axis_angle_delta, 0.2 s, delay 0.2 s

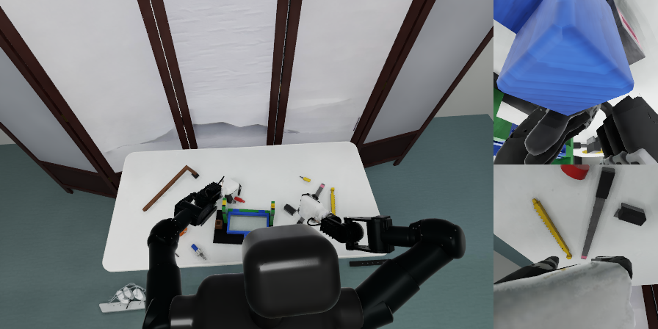R 387 -224 158, 38 -38 -84, 50 85 -16, 44, tips -18 134 188, -13 187 188, -25 143 149, -46 148 144, -68 151 138. L 525 69 11, -23 -44 -87, 89 -46 0, 33, tips 44 115 189, 44 187 194, 49 130 148, 69 134 140, 89 138 129. Camera -104 41 1182, 57 -2 -82, -4 -100 -1

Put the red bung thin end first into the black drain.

right position: 0.0 0.0 0.0; rotation: 0.43 -0.86 0.27 0.1; gripper: 5.0; index: 0.0 0.0 0.0
left position: -0.1 -0.1 -0.3; rotation: -0.52 0.75 -0.41 0.1; gripper: 3.9; thumb: 0.0 0.0 0.0; index: 0.0 0.0 0.0
